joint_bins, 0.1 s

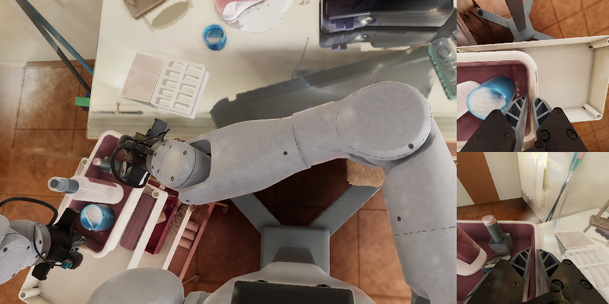R joints -4 -101 -16 -92 106 12 -36, 294 362 152, 32 76 -56, 92 -39 0, 5. L joints 70 63 -18 -133 6 -31 -24, 81 456 145, 0 0 -100, -92 40 0, 5. Camera 146 -3 877, 18 19 -97, 5 -98 -18

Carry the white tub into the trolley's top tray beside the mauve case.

126 121 128 131 128 128 125 0 125 129 136 131 137 126 132 0
